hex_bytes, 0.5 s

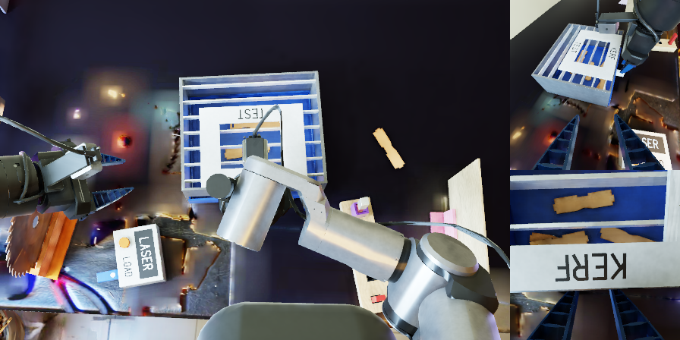R 3 1085 213, 0 98 19, 100 -1 4, 37. L -220 955 234, 75 60 26, 32 0 -95, 45. Camera 1142, 0 97 25, 100 0 0

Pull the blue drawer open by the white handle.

7C47EE8ED8067B2809A618008008008008008008C4
